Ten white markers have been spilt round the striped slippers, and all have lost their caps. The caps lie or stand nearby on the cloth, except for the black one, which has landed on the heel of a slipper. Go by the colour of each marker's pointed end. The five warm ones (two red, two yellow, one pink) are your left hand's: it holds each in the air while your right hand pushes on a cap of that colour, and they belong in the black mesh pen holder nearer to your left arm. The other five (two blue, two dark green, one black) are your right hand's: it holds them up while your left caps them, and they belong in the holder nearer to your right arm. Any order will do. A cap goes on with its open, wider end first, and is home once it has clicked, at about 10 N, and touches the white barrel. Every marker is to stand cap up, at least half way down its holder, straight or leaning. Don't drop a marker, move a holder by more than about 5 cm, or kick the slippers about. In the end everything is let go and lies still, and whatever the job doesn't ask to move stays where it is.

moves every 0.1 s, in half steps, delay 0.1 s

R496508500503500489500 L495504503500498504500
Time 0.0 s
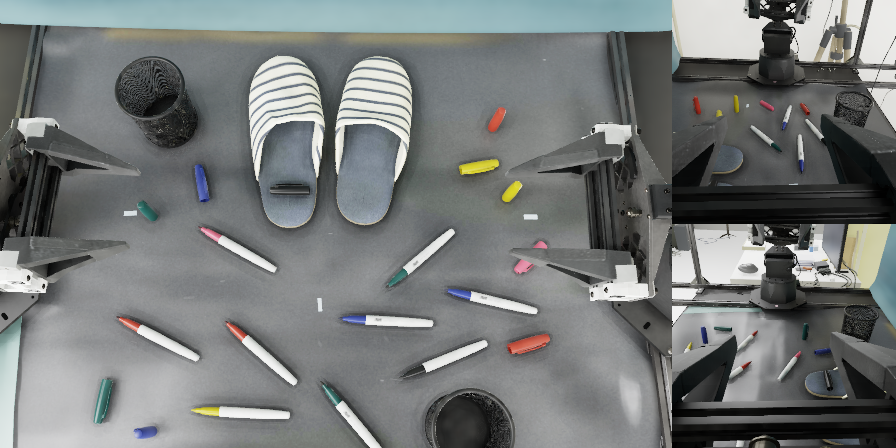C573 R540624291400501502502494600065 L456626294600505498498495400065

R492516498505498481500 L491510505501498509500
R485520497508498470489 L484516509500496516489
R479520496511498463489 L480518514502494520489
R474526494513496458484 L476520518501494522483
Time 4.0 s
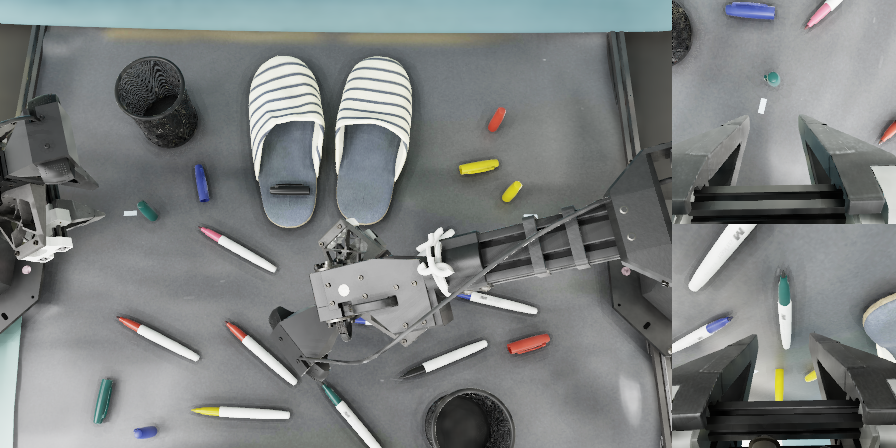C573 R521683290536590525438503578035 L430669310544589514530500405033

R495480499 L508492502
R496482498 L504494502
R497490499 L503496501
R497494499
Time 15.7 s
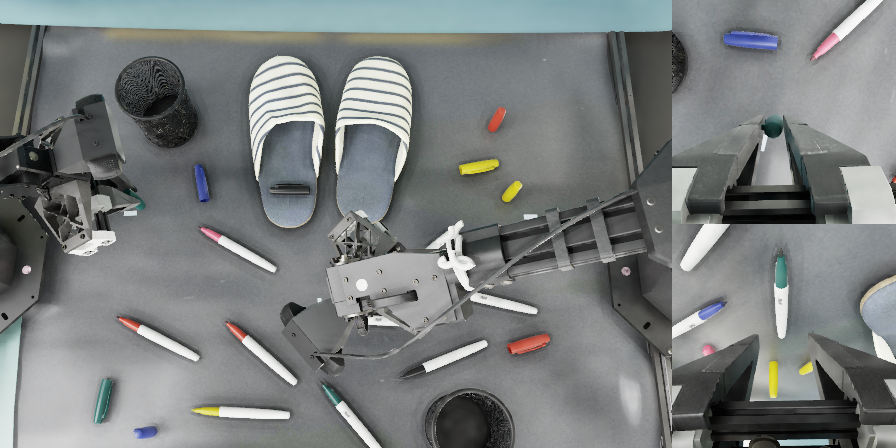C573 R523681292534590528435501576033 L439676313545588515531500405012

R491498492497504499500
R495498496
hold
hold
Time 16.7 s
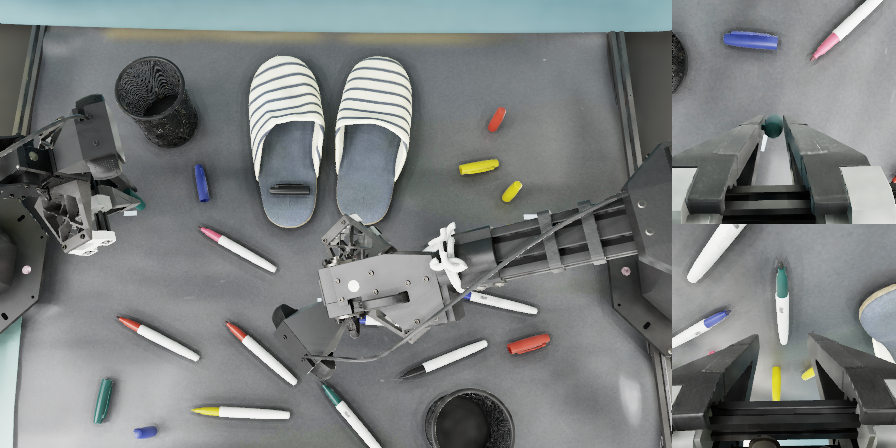C573 R522682291533591526436501577033 L439676313545588515531500405012

R531558521
R529552522
R526542522
R519528517
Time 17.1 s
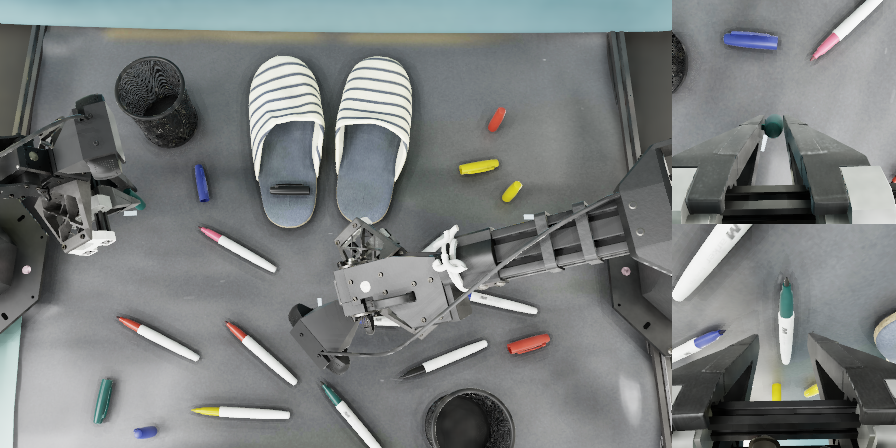C573 R526690293533591526436501577033 L439676313545588515531500405012

R518524515
R517524513
R517524513
R517522513
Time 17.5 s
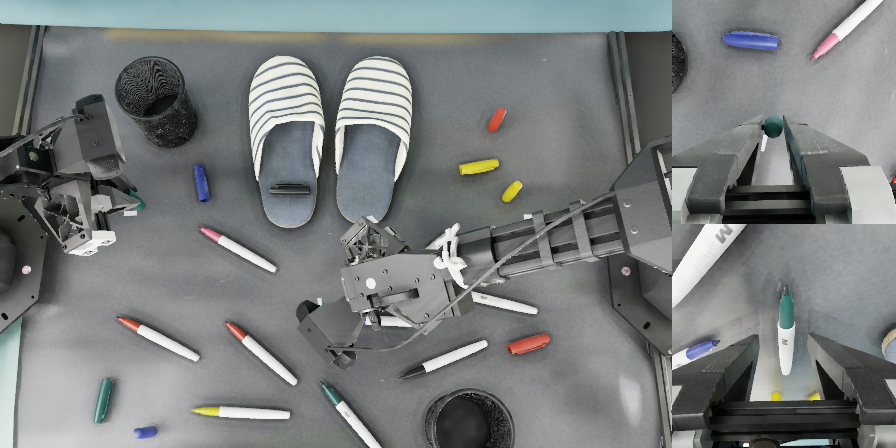C573 R527694294533591526436501577033 L439676313545588515531500405012

R516516512
R514516513
R514518513
R514520513
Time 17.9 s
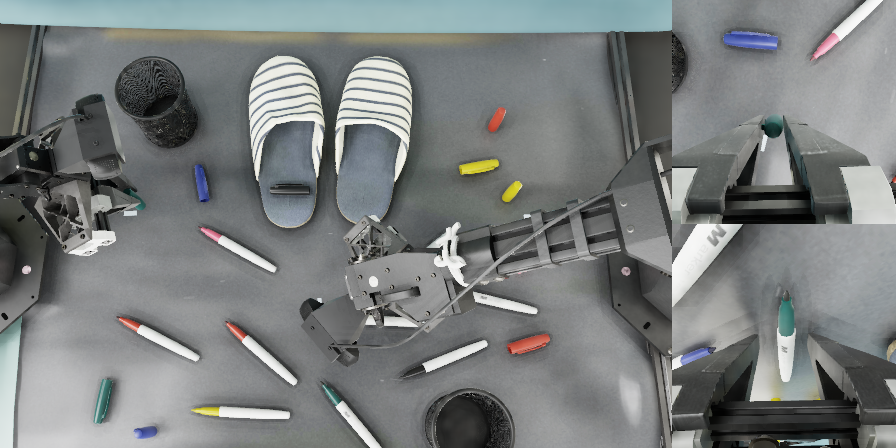C573 R528696295533591526436501577033 L439676313545588515531500405012

R514520513
R511518512
R511518512
R511518512
R511518512
R512518514
R514518513
R511518512
R511518512
R511518512
R511518512
R511518512
R511518512
R511518512
R511518512
R511518512
R511518512
R511518512
R509492511
R508466509
R495428499503496498500
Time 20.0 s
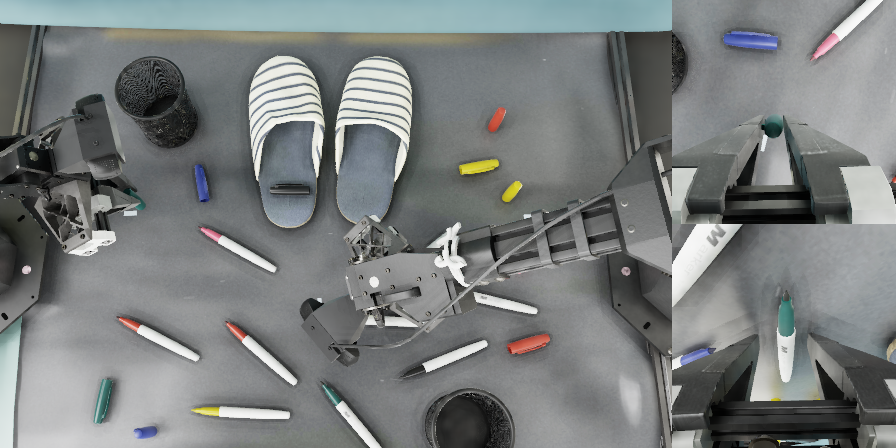C573 R528696295533590527436501577033 L439676313545588515531500405012

R475392485503492501500
R470412480500494504500
R477448481500498504500
R483476487498502504500
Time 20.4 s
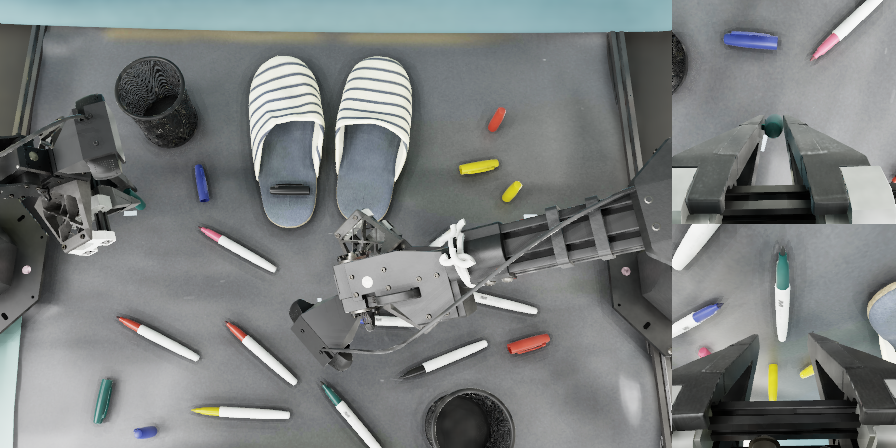C573 R525684293534589529435501576033 L439676313545588515531500405012

R487482489
R486488487498504501500
R486492487
R492498491
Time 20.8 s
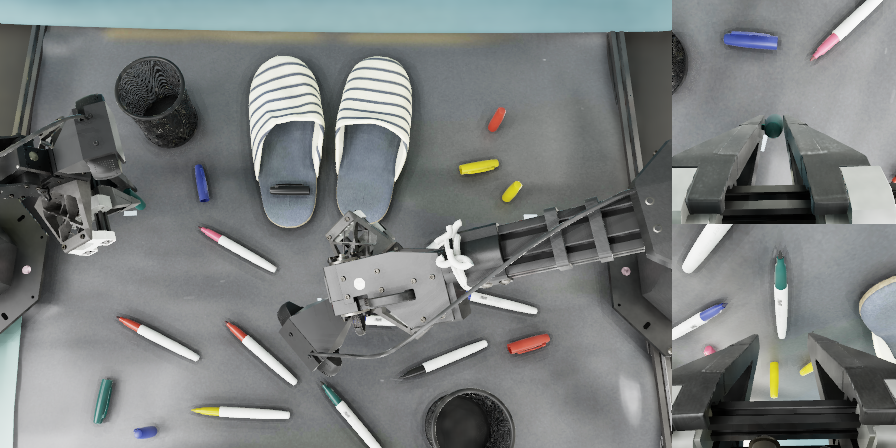C573 R522681291534590527436501577033 L439676313545588515531500405012

R496498493
hold
hold
hold
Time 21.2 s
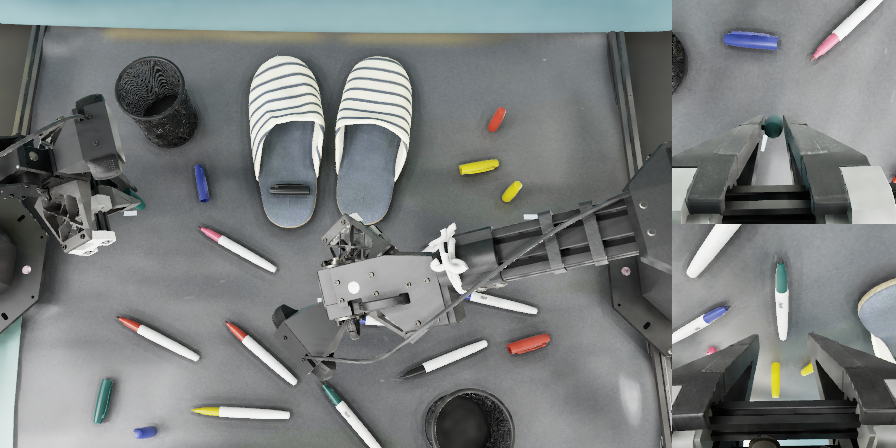C573 R522680291534590527436501577033 L439676313545588515531500405012

hold
R504512502
R507522505
R519542512
R527554519
R529556522
R528550525
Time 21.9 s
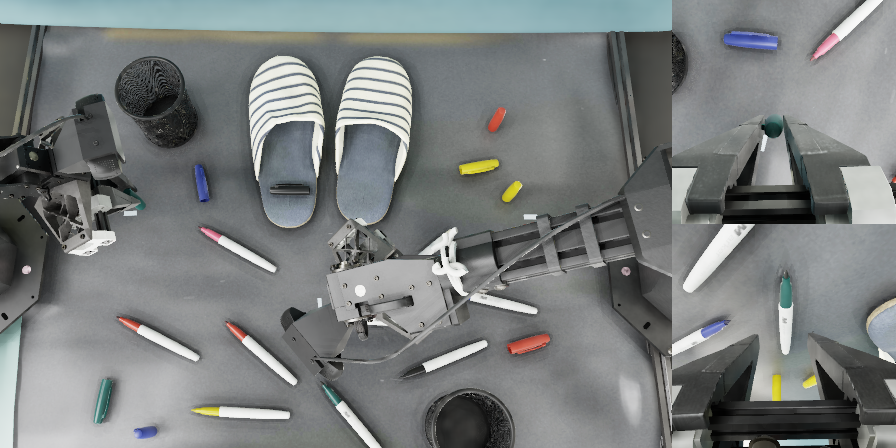C573 R524687291533591527436501576033 L439676313545588515531500405012

R527544523
R519528517
R518526515
R517524513
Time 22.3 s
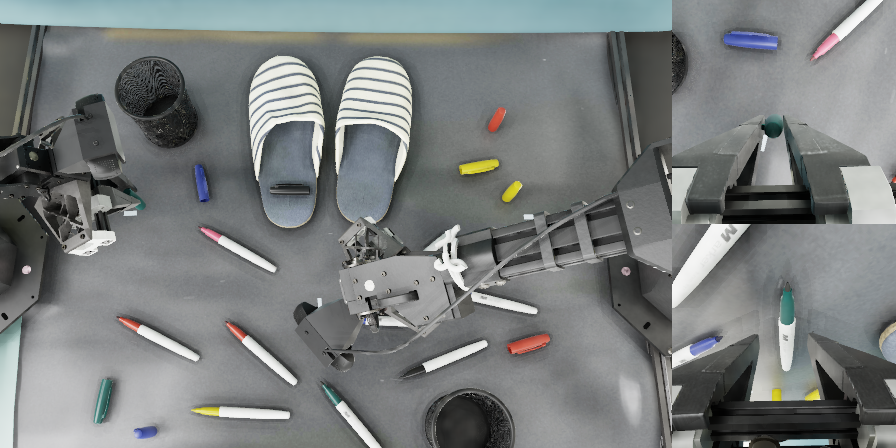C573 R526693293533591527436501577033 L439676313545588515531500405012

R518524515
R515520514499502498500
R515516514
R512516514
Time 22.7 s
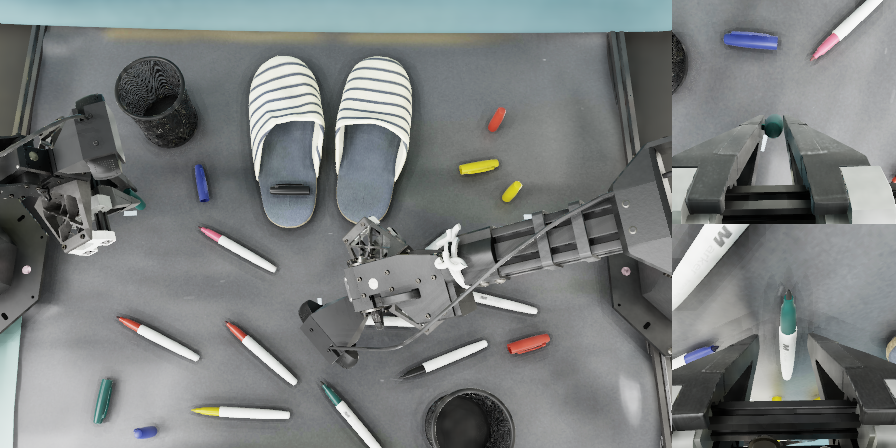C573 R528695294533591526436501577033 L439676313545588515531500405012

R514520513
R514520513
R514520513
R511518512
R511518512
R511518512
R511518512
R511518512
R511518512
R511518512
R513518511
R511518512
R513518511
R511518512
R511518512
R507510508
R500502504
R503504505
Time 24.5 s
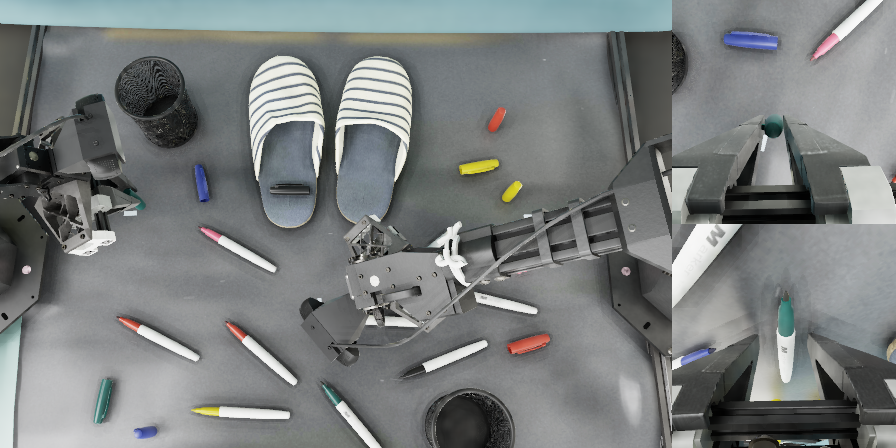C573 R528696295532591526436501577033 L439676313545588515531500405012

R503504505
R503504505501502497467
R503504505501502497467
R506504506499502498480
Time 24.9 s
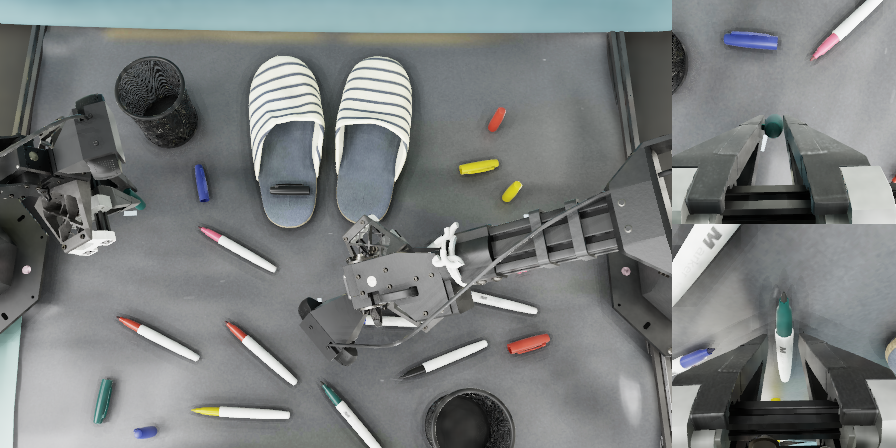C573 R528696295533591527436501577015 L439676313545588515531500405012

R505504504500500500491
R505504504499500498491
R505504504499500498491
R505492504 L502484499
R504478502 L503466498
R502458499501504509491 L509436492500506500490
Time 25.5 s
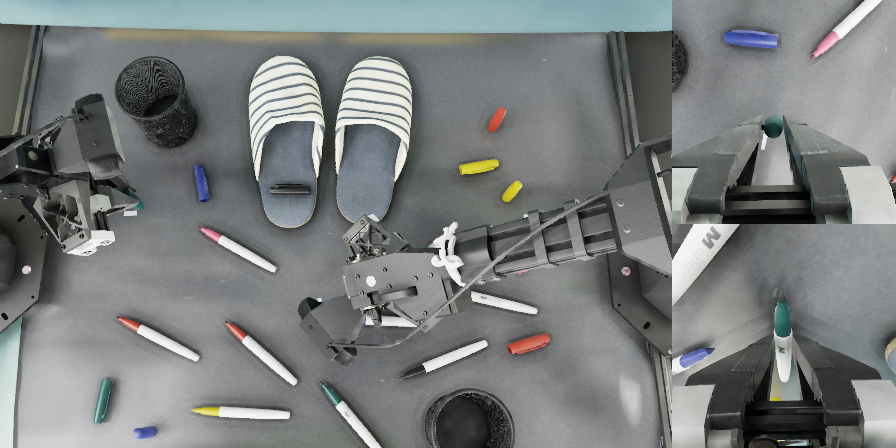C573 R528696295534590526437502577010 L439674313544589514531500405012

R494438494500506521491 L514414488499508498490
R488420484499508535491 L523400475499514498490
R484416477498510545491 L531396466501520497490
R481418467496508549491 L538400455502526499490
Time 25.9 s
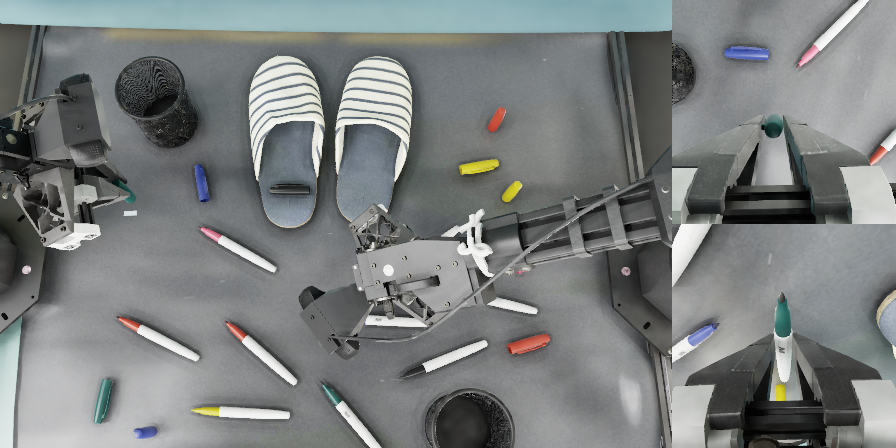C573 R527687295525594525441494581010 L441661311545589512526500403012

R479420459492506551491 L544402449502528499490
R476424454490506550491 L549408441500528500490
R474426451489504548491 L552414438500528500490
R475436452487502545491 L551426440499526498490
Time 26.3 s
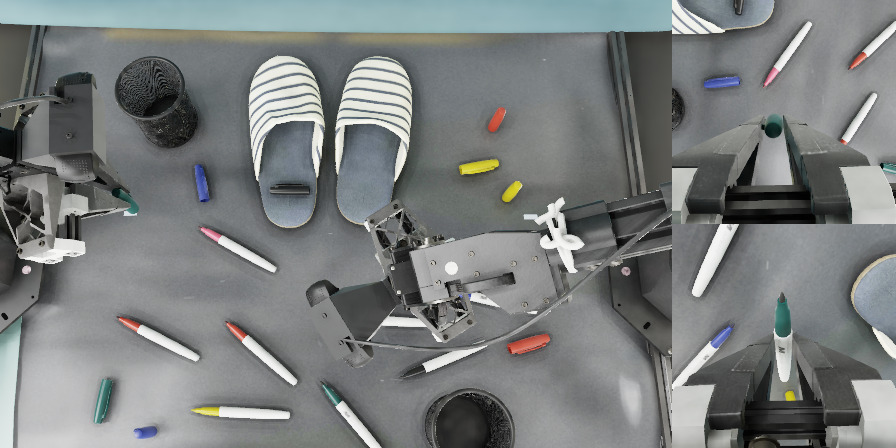C573 R523674288496598519450481585010 L450643300546588503508500400012

R475444452486500540491 L549436444499524498490
R479454459488500535491 L543448454501518497490
R478456457487500533491 L542452453501518497490
R477454456485500534491 L544452449500518500490
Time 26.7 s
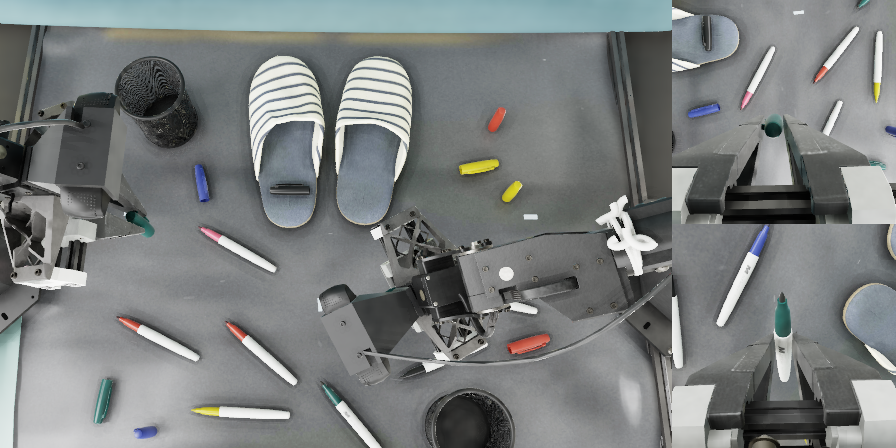C573 R519667282478597513455478587010 L456635292547588498497500400012

R477456456486500531491 L544454452500516500490
R476458454484498532491 L544454449501516497490
R475460452482498533491 L548454447501516497490
R476460454483498531491 L543460450499516498490
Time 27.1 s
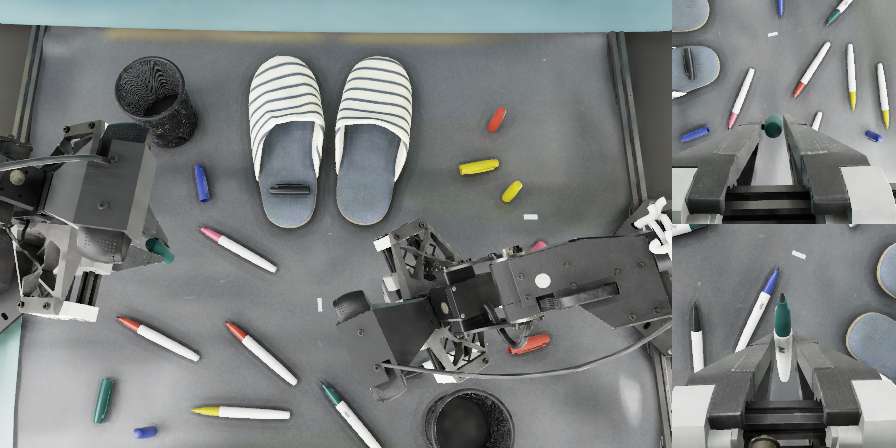C573 R515662276462592506460478589010 L464628283546588494487500401012

R473460453480498530491 L544460449499514498490
R472460452479498531491 L548460447501514497490
R473462453480498530491 L545460446499514498490
R475462452480496530491 L545462446498512497490
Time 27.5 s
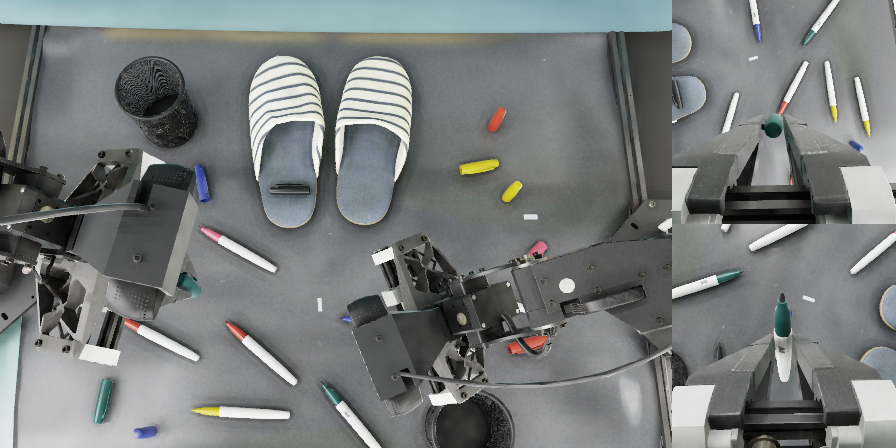C573 R510656268446584495464482591010 L473622273545589489478500403012

R473460449479496531491 L550462446498512497490
R472460452479498528491 L546464448500512496490
R470460453478498529491 L547468445501512497490
R469460451476498530491 L551468445501510497490
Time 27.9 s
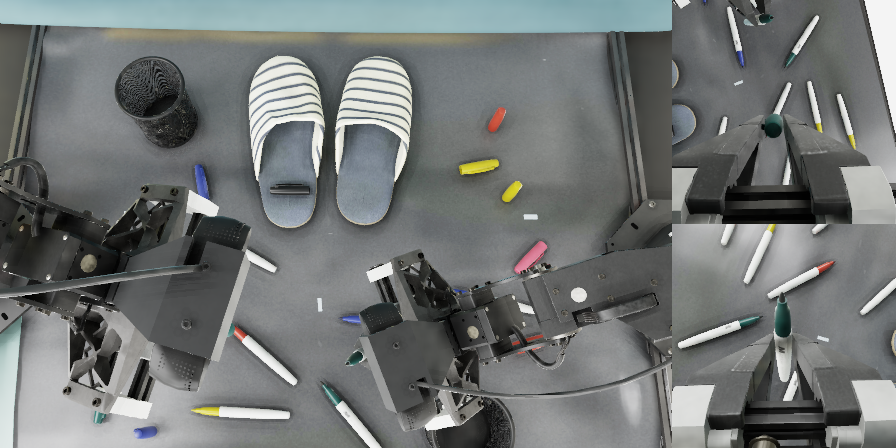C573 R506652262435575487465486593010 L481619265545589487472499404012

R471464454478498529491 L549470449498510497490
R471466457479498528491 L545472453498508497490
R474472462482498524491 L540474461500506496490
R476478466484498521491 L533478465500506496490
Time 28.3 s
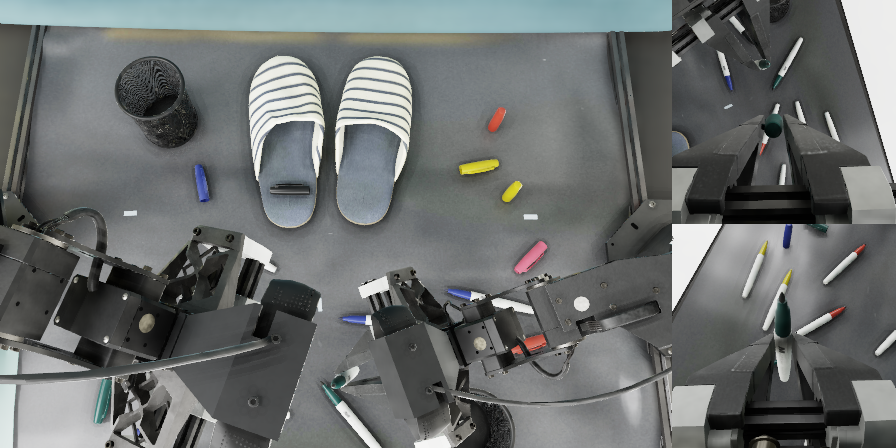C573 R500646255423560477467493594010 L490616256543589484467500406012

R481486472486498515491 L527478471498506497490
R487490477490498510491 L517480481
R489490481492500509491 L514482488
R488490484492500509491 L512484489
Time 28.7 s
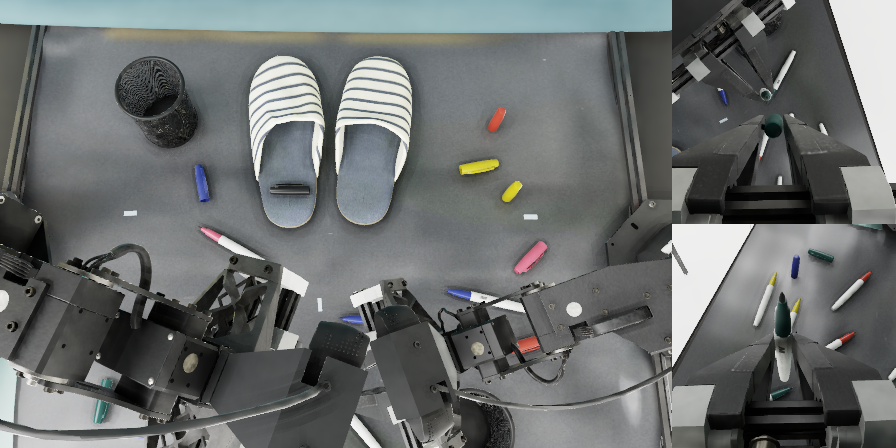C573 R498644253419553474468497595010 L494616252543589484466499406012

R487492482494498510491 L511484487499502494490
R488492484494498510491 L509484488499502494490
R490492483493498508491 L510482490499502494490
R490492483493498508491 L512482489497502495490
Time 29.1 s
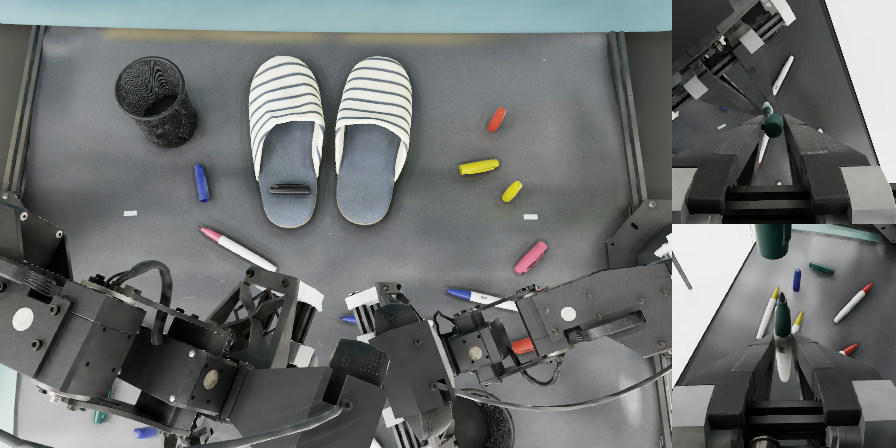C573 R496643252417549473469499595010 L497617250543589484465500406012

R491492484495498507491 L510482490
R495494487497498506491 L504478495
R497496488 L499478498
R499498487 L496478500
